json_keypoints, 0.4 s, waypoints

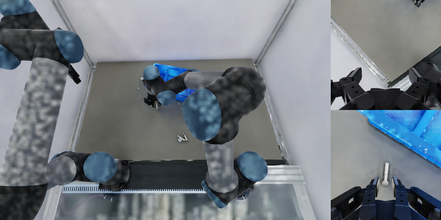R 394 100 43, -1 -1 -100, 26 -96 1, 26. L 314 409 415, 1 -2 -100, -64 -77 1, 85. Camera -150 12 967, 48 3 -88, 0 -100 -4
{"right": {"points": [394.9, 100.9, 163.4, 388.3, 122.1, 43.3, 400.3, 78.0, 43.6]}, "left": {"points": [312.9, 411.2, 535.1, 280.1, 369.0, 415.6, 347.2, 449.6, 414.7]}}

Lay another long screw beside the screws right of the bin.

{"right": {"points": [403.4, 102.7, 144.9, 397.1, 124.0, 24.8, 409.0, 79.8, 25.0]}, "left": {"points": [312.9, 411.1, 535.3, 280.1, 368.9, 415.8, 347.2, 449.5, 414.9]}}
